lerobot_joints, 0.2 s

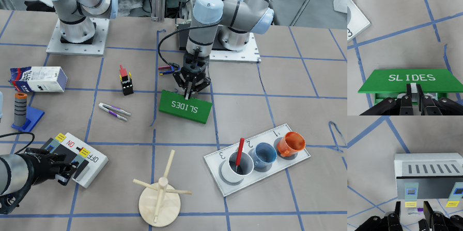R joints 85 -46 54 -72 -78 24, 670 -238 150, -43 26 -87, -51 -86 0, 41. L joints -107 -91 -130 -34 90 0, 405 113 119, 22 -6 -97, -29 -96 0, 11. Camera 881 -1 772, -51 8 -86, 2 100 8
{"right_j1.pos": 85.4, "right_j2.pos": -45.8, "right_j3.pos": 54.0, "right_j4.pos": -72.2, "right_j5.pos": -77.7, "right_j6.pos": 23.6, "right_grip.pos": 46, "left_j1.pos": -106.8, "left_j2.pos": -91.2, "left_j3.pos": -130.1, "left_j4.pos": -34.4, "left_j5.pos": 90.5, "left_j6.pos": 0.1, "left_grip.pos": 13}

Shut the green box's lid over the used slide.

{"right_j1.pos": 85.4, "right_j2.pos": -45.8, "right_j3.pos": 54.0, "right_j4.pos": -72.2, "right_j5.pos": -77.7, "right_j6.pos": 23.6, "right_grip.pos": 46, "left_j1.pos": -106.8, "left_j2.pos": -90.4, "left_j3.pos": -132.6, "left_j4.pos": -30.3, "left_j5.pos": 90.5, "left_j6.pos": 0.1, "left_grip.pos": 0}
